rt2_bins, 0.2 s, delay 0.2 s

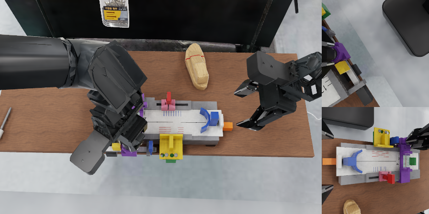R 484 -190 217, -2 58 -82, 100 4 1, 71. L 410 62 176, 0 0 -100, 53 85 0, 24. Camera 144 -27 936, 42 2 -91, 5 -100 0

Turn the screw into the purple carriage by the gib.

0 128 128 128 128 128 128 87 128 129 128 128 127 67 255
